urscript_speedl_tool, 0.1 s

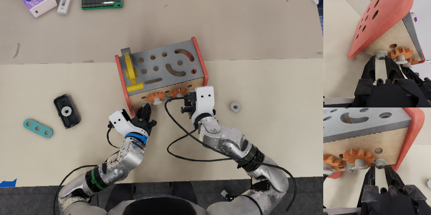R 94 757 237, -24 58 78, 97 16 18, 20. L -42 757 201, 17 46 87, 67 -71 24, 21. Camera 847, 1 97 26, 100 -1 0

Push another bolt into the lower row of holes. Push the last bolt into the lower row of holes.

speedl(in_tool([0.005, 0.004, 0.006, 0.18, 0.00, -0.09]), a=5) # right
rq_move(254) # right
speedl(in_tool([0.000, 0.000, 0.000, 0.00, 0.00, 0.00]), a=5) # left
rq_move(255) # left
